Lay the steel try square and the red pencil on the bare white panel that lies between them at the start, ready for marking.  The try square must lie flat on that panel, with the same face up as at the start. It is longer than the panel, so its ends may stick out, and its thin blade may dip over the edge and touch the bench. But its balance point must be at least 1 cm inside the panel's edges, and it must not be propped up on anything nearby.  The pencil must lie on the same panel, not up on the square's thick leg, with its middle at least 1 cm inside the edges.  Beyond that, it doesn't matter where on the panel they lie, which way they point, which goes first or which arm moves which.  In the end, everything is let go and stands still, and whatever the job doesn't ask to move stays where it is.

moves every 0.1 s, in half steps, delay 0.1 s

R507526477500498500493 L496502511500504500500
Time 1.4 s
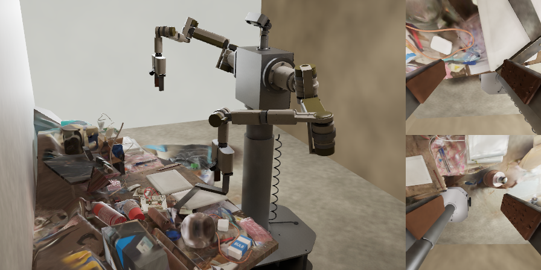C520 R441630792498600500465499594084 L521690617498600502468497595084

R512554456501498498493 L491504524500508500500
R519580437501492498489 L487504536500518500492
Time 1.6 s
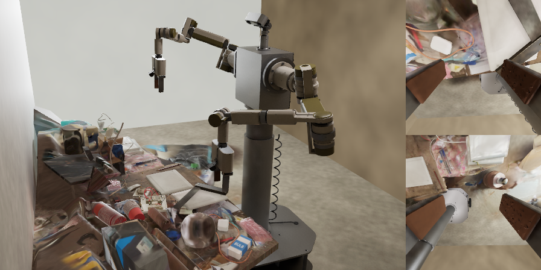C520 R441633788497600500465499593080 L520690618498600502469497595084

R522594423499490497491 L482506542500526500492
R526600418501488496489 L479508550500530500492
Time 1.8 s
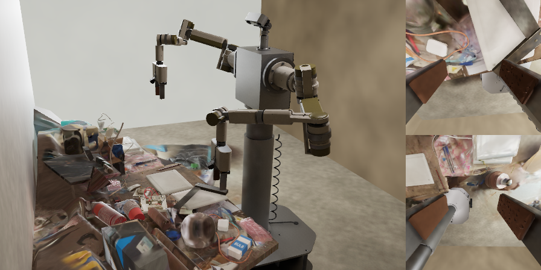C520 R443642781497600500462499592072 L519690622498600502476498597079

R526602418501488496491 L478508558500530500494
R527604416501488496488 L478508560500530500493
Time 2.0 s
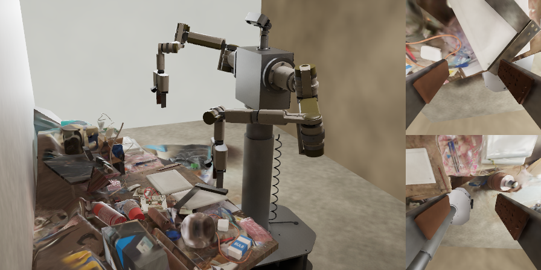C520 R445652772498600500458499591065 L517691627498600502487498599074

R527604416501488498490 L478508560500532500495
R528604414501486498489 L478508558498532499494
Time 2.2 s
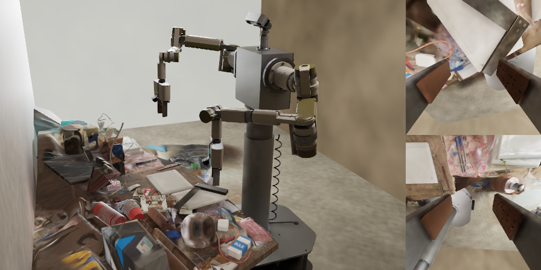C520 R447662763498600500454499589057 L515692633499600502499498600070

R529604417501486496491 L480508554498532499495
R529606417500488496493 L481506551500532500495
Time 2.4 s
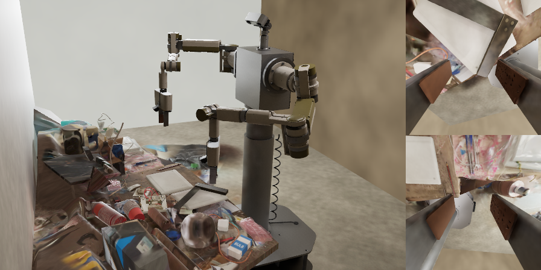C520 R450673753498600500450499586050 L512693639499600501511499599066

R529604417500488496495 L484506548500530500500
R528602425501490496500 L487506540500530500500
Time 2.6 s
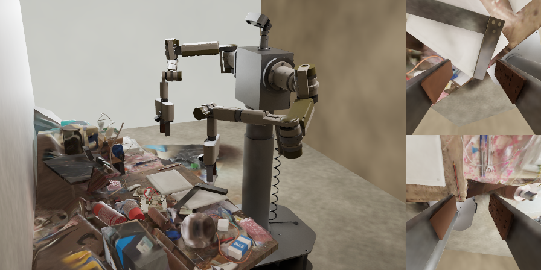C520 R452683744498600499446500584046 L511693643499600500522500598063

R526600431501490498500 L487504536500530500500
R521588450501492498500 L489504530500520500500
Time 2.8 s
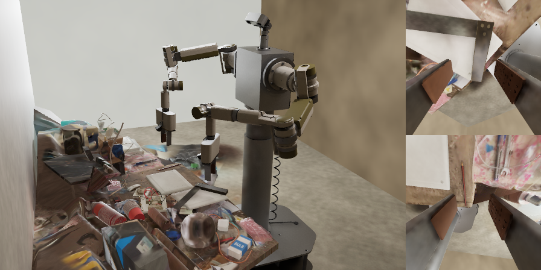C520 R454693736499600500443500582046 L509694647500600500533500594063

R516578468 L490504526500512500500
R509558486 L493502519500506500500
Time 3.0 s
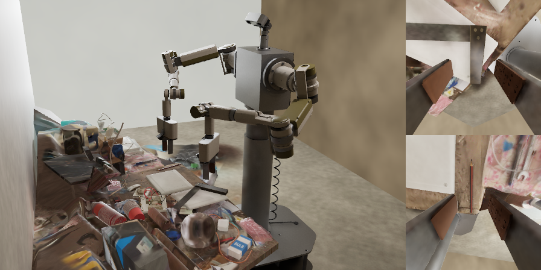C520 R456702731499600500441500581046 L508694650500600500539500592063

R508544496 L494502515
R504524501 L497502509
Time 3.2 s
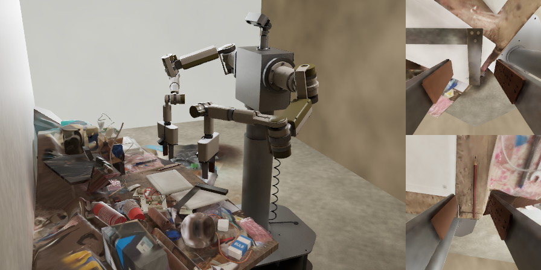C520 R456707730499600500441500580046 L508694651500600500540500591063

R503510503 L498502506
R501502503
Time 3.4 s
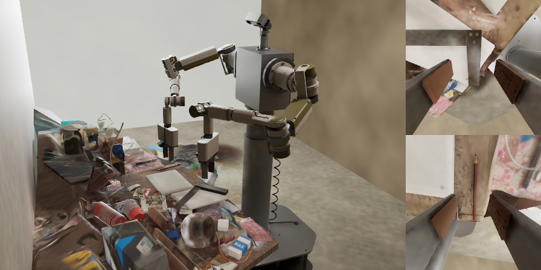C520 R457709730499600500441500581045 L507694652500600500541500591063

R500502504
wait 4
R504522506500502500484 L504526500500500500492
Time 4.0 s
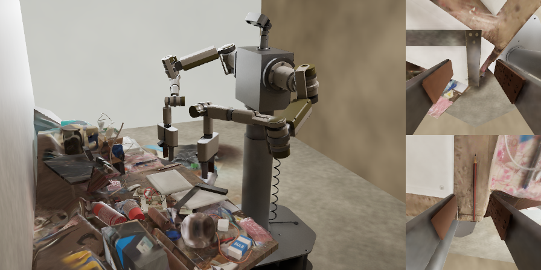C520 R456709730499600500441500581045 L507694652500600500541500591063

R508542512500502500484 L508554496500502500492
R510546512501502498482 L508560496501502498490
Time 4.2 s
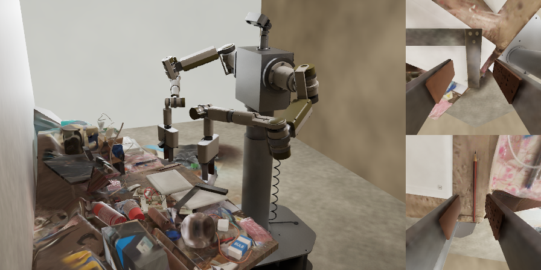C520 R457712730499600500441500581034 L508698652500600500541501591057

R508544507501502498486 L505556498501500498492
R503534503500502500495 L503544499
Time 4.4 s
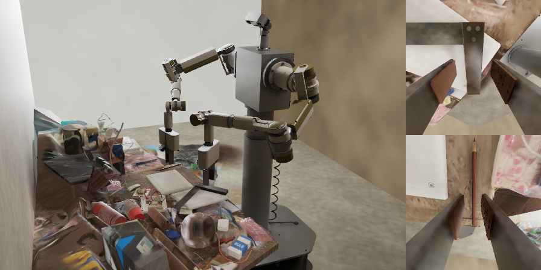C520 R458717732500600500442500581022 L508704651500600500541500591050

R503526503 L504532501
R502518501 L502522501
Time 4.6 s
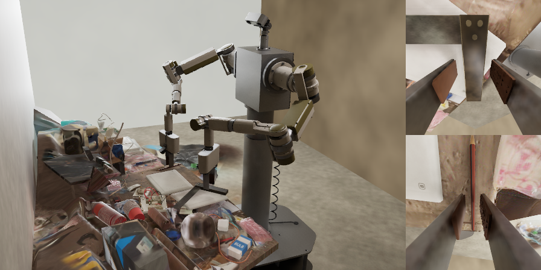C520 R458720732500600500442500582020 L509709651500600500541500591049

R502514501 L500516500
R500510500 L500510500
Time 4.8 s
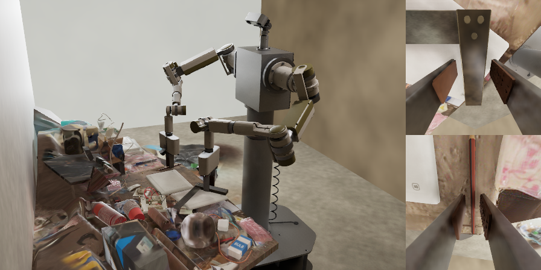C520 R458722732500600500442500582020 L509711651500600500541500591049

R500506500 L502506501
R500502500500500500481 L500502500500500500460
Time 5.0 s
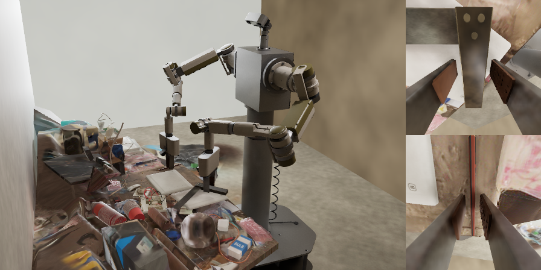C520 R458722732500600500442500582020 L509712651500600500541500591049

R500500500500500500481 L500500500500500500460
R500500500500500500495 L500500500500500500468
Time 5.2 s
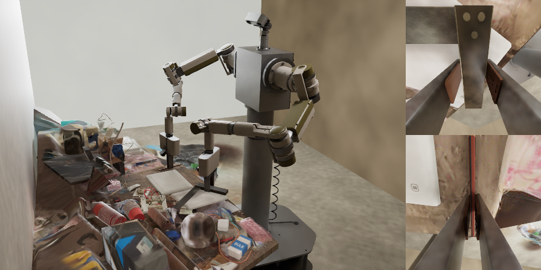C520 R458722731500600499442501582005 L509712651500600500541500591033

R500500500500500500495 L500500500500500500468
R500500500500500500495 L500500500500500500468
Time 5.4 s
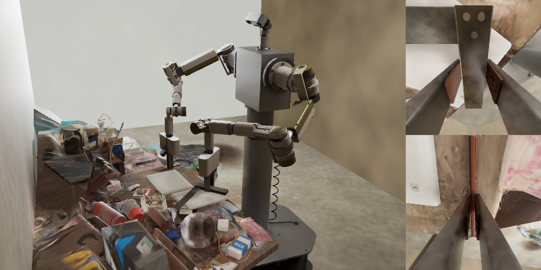C520 R458723731500600499442500582005 L509712651500600500541500591033

R500498500 L500498500
R500496500 L500496500
R501480498 L500480500
R504464495 L500462500
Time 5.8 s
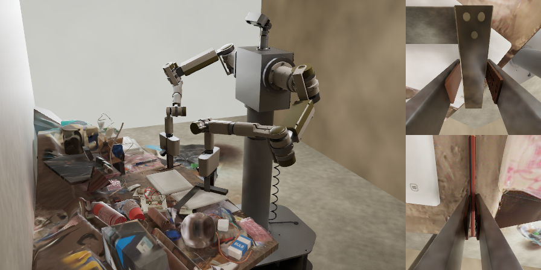C520 R458722732500600500442500582005 L509711651500600500541500591033

R510448485 L498448499
R515440478 L498440499
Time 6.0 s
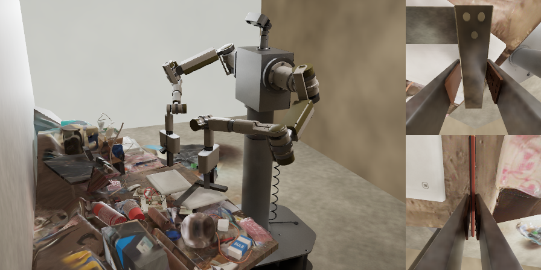C520 R459718731500600500442500582005 L508707651500600500541500591033

R508462484 L498464499
R500488494 L498490499
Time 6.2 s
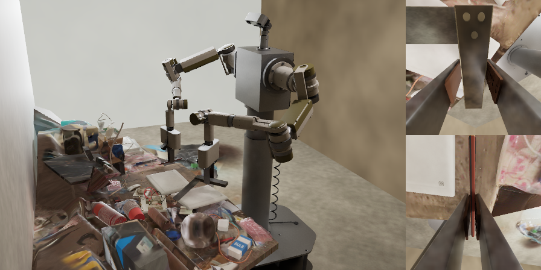C520 R460712729499600500442500582005 L508701651500600500541500591033

hold
hold
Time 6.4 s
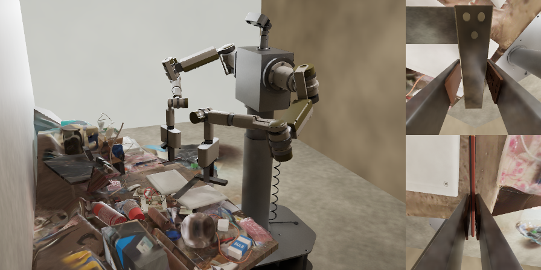C520 R460711728499600499442500581005 L508701651500600500541500591033

hold
hold
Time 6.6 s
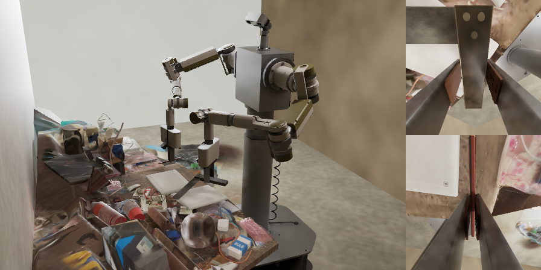C520 R460711728499600499442500581005 L508701652500600500541500591033

R510500467500520500495
R521498437500540500495
R532496409500558500495
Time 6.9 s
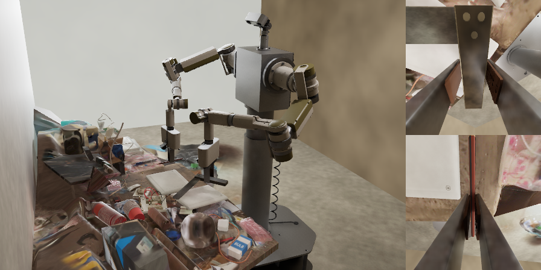C520 R461711725499600500452500588005 L508701652500600500541500591033

R535496396500574500495
R539494391500578500495
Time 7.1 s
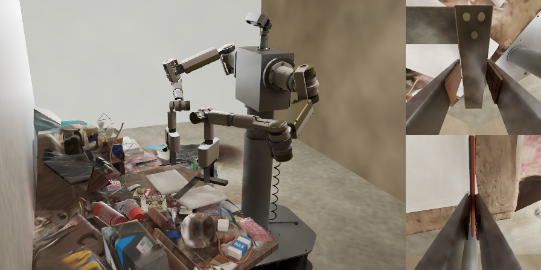C520 R464711715499600500476500597005 L508701652500600500541500591033

R539494389500578500495
R537494394498576499495
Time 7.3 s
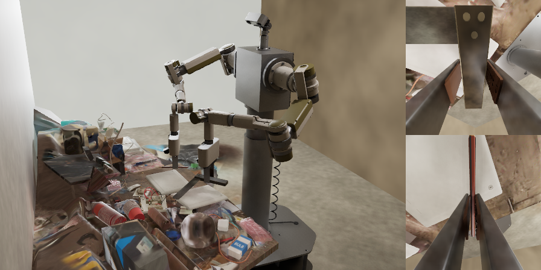C520 R468711704499600500507500600005 L508701652500600500541500591033

R535494400498574499495
R526514424500546500496
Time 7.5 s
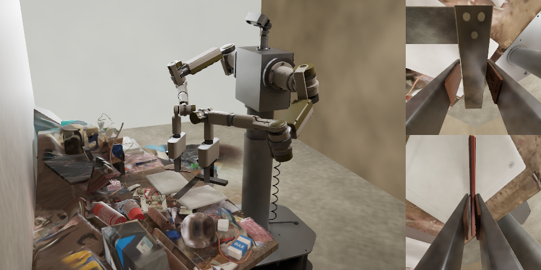C520 R471710693500600500536500593005 L508701652500600500541500591033

R523530444500516500496
R514536473
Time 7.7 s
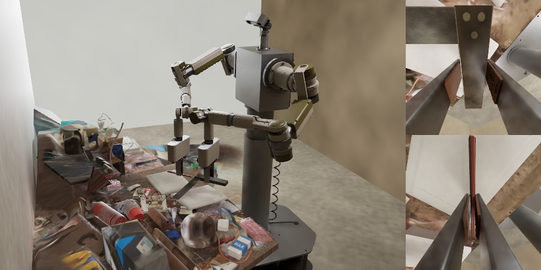C520 R474712686500600500548500588005 L508701652500600500541500591033

R507534492
R502524501
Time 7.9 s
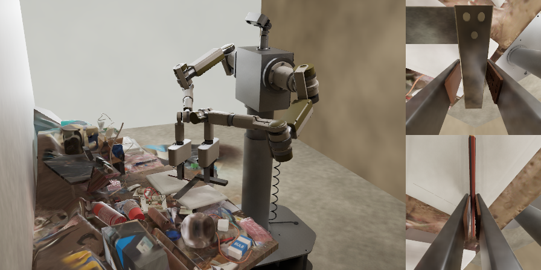C520 R475716684500600500549500587005 L508701652500600500541500591033

R502516501
R503510499500500500515
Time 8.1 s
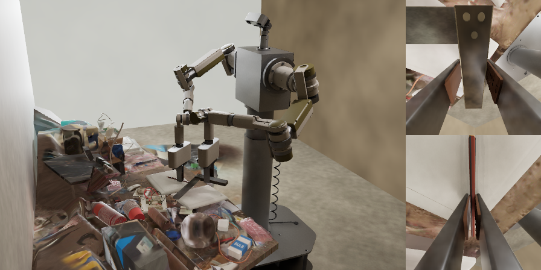C520 R475718684500600500550500587005 L508701652500600500541500591033

R502506501500500500515
R500498500500500500506
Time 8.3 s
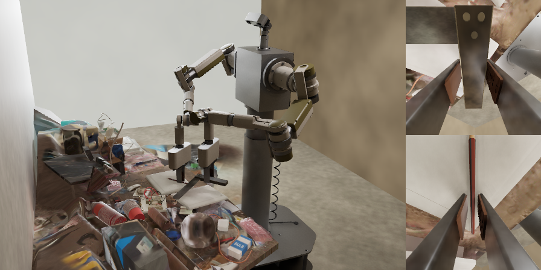C520 R475719684500600500550500587017 L508701652500600500541500591033

R500492500
R498460506
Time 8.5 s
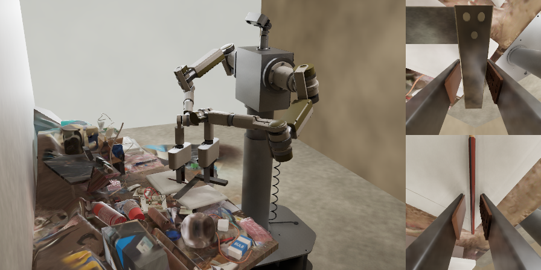C520 R475719684500600500549500587020 L508701652500600500541500591033

R497430509
R478432554
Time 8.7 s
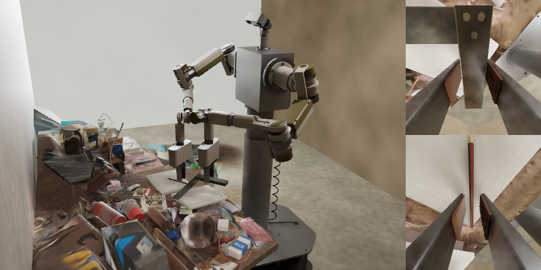C520 R475713684500600500549500587020 L508701652500600500541500591033

R464444596
R451462620 L477502521500492500490
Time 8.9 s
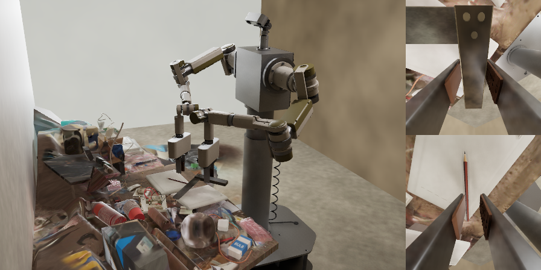C520 R473706691500600499549501587020 L508701652500600500541500591033

R452472627 L454502545500482500490
R453478632 L429504570502468501490
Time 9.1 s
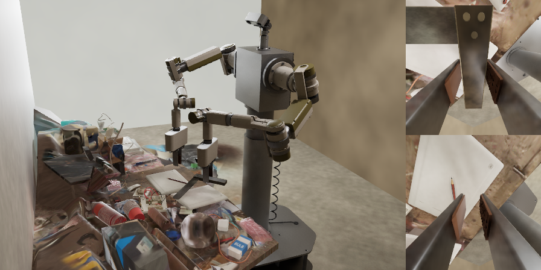C520 R469703704500600499549501587020 L506701654500600499536500593033

R453478632 L415504586503456499490
R453478632 L410504592501452498490
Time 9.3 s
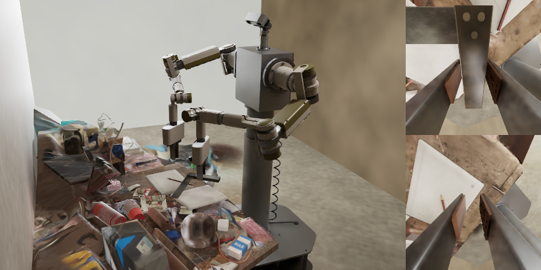C520 R465701717500600499549501587020 L497702661500600500522500598033

R453478632 L409504594501452498490
R455478626 L409504594503452499490
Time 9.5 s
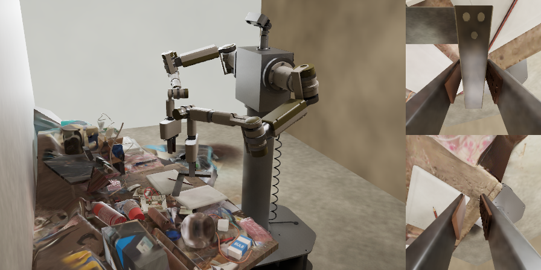C520 R460698731500600499549501587020 L487702670501600501502499600033

R458478623 L409504594503450499490
R463482606 L409504594501450498490
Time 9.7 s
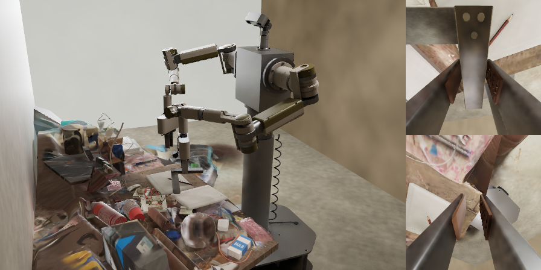C520 R456696744500600500549500587020 L478703680501600501483499599033

R469484589 L409504594501452498490
R477488566 L415510592503462499490
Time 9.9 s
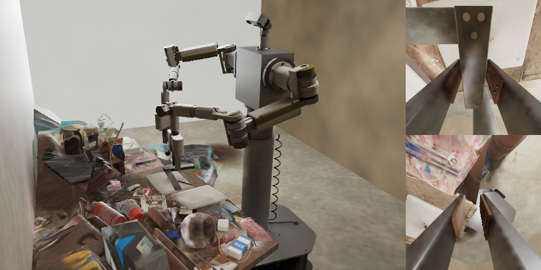C520 R452694755500600500549500587020 L468703689502600502464499593033

R481490551 L418516587503470499490
R490494526 L445538561500484500490
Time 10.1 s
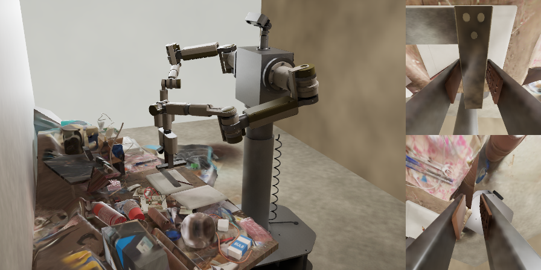C520 R450693761500600500549500587020 L458705698502600503452498588033

R497498509 L473558539
L491556518
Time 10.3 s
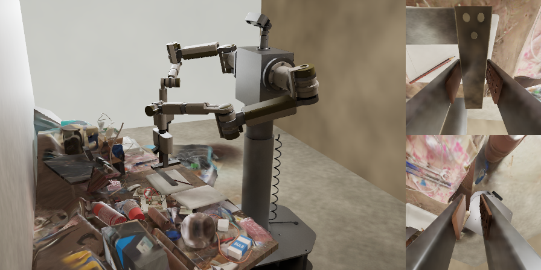C520 R449693763500600500550500587020 L453709704501600503448498585033

L499542508
L501528503
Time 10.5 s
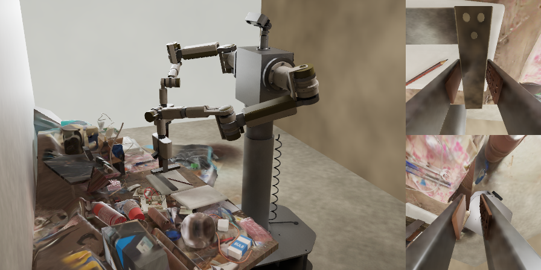C520 R449693763500600500550500587020 L453715704501600503448498585033

L502516501
L500508500
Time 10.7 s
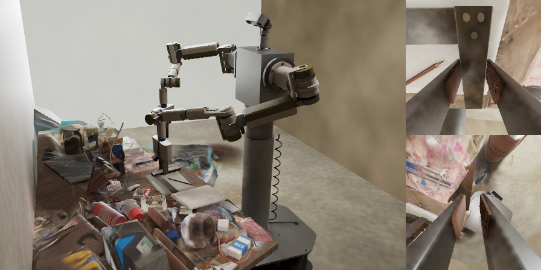C520 R449693763500600500550500587020 L453717705502600503448498585033

L500506500
hold
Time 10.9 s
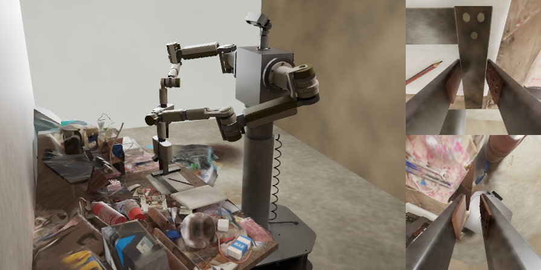C520 R449693763500600500550500587020 L453718705502600503448498585033

hold
hold
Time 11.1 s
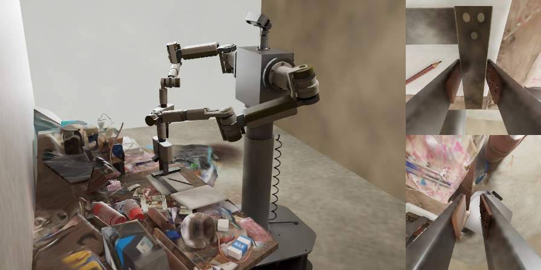C520 R449693763500600500549500587020 L453718705502600504448498585033

hold
L500500500500500500516
L499500502500500500516
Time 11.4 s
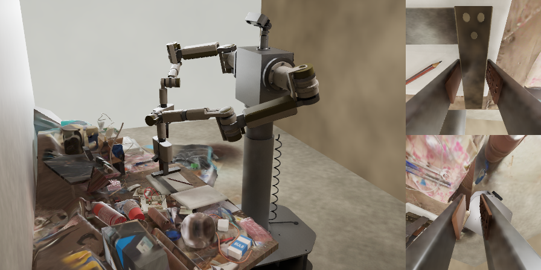C520 R449693763500600500549500587020 L453718705502600504448498585035

L500500500500500500511
hold
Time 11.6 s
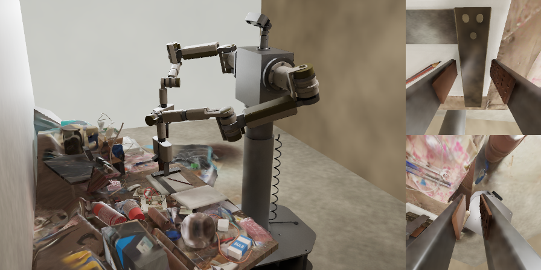C520 R449693763500600500549500587020 L453718705502600504448498585049

hold
hold
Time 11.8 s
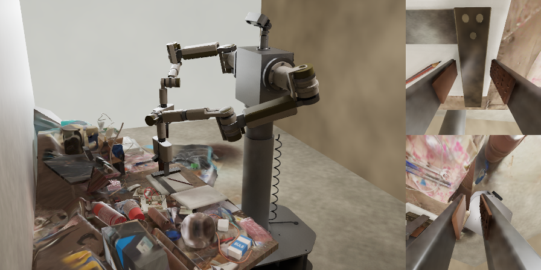C520 R449693763500600500549500587020 L453718705502600504448498585049

L500472500
L500442500
L501418492
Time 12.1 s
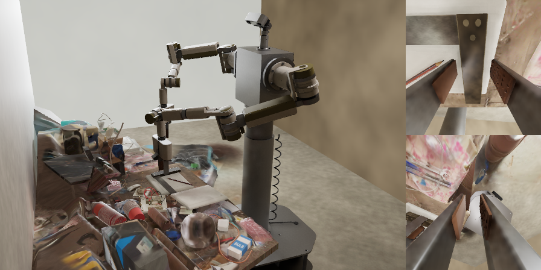C520 R449693763500600500549500587020 L453714705501600503448498585049

L506404483
L510414472
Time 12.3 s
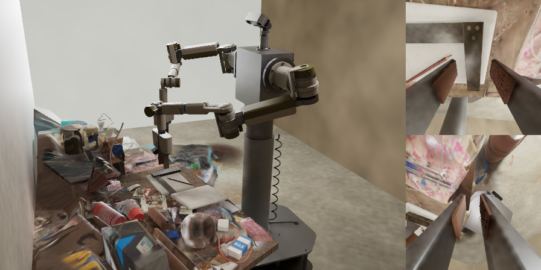C520 R449693763500600500549500587020 L453705704502600503448498585049

L515428465
L514446469
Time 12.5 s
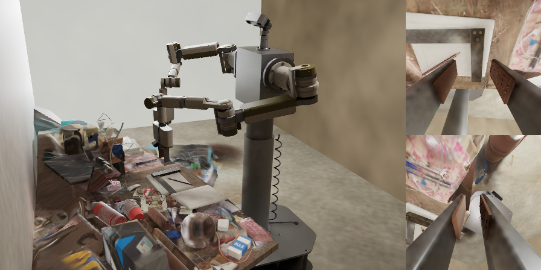C520 R449693763500600500549500587020 L455696701501600503448498585049

L512458474
L505478487
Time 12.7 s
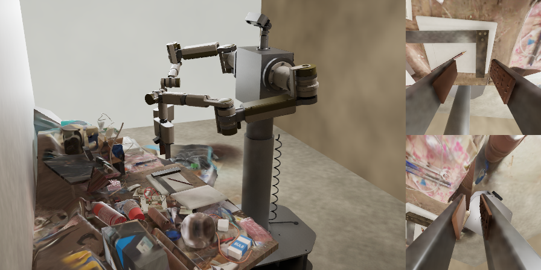C520 R449693763500600500549500587020 L456691699501600503448498585049

L500494496
hold
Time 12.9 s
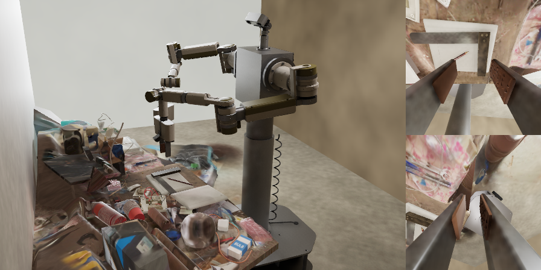C520 R449693763500600500549500587020 L456689697501600503448498585049

hold
hold
